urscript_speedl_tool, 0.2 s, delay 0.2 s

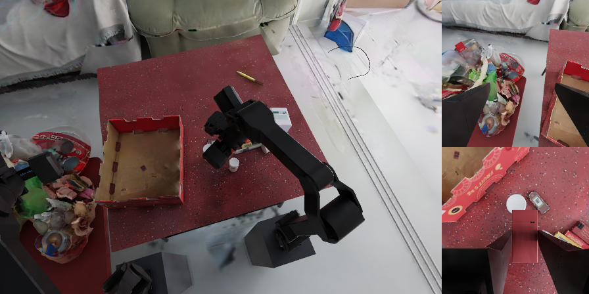R 5 663 322, -29 94 15, 62 6 78, 29. L -470 516 189, -43 65 62, 86 8 51, 86. Camera 802, -1 90 44, 100 1 0

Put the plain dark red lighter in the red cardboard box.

speedl(in_tool([0.247, -0.117, 0.084, 0.10, -0.04, -0.56]), a=5) # right
rq_move(200) # right
speedl(in_tool([0.000, 0.000, 0.000, 0.00, 0.00, 0.00]), a=5) # left
rq_move(0) # left
